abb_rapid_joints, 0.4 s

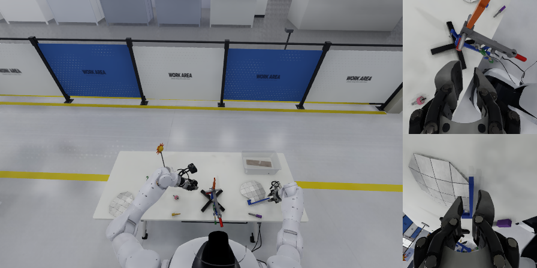R joints -44 -62 93 -49 -38 46 73, 520 -431 60, 30 26 -92, -88 -31 -37, 24. L joints 31 -49 -44 -89 6 -23 -66, 480 86 264, 15 -74 -66, -83 -46 33, 17. Camera -101 44 1323, 70 2 -71, 3 -100 0
T_ROB_R: MoveAbsJ [-44.2,-61.9,93.2,-49.2,-37.8,46.3,73.3], vmax, fine, tool0;
T_ROB_R: g_MoveTo 24.2;
T_ROB_L: MoveAbsJ [30.6,-49.4,-44.3,-89.1,5.5,-22.7,-66.0], vmax, fine, tool0;
T_ROB_L: g_MoveTo 17.3;

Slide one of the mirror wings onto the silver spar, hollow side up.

T_ROB_R: MoveAbsJ [-39.6,-65.0,94.1,-37.5,-37.3,40.6,66.7], vmax, fine, tool0;
T_ROB_R: g_MoveTo 24.0;
T_ROB_L: g_MoveTo 16.9;
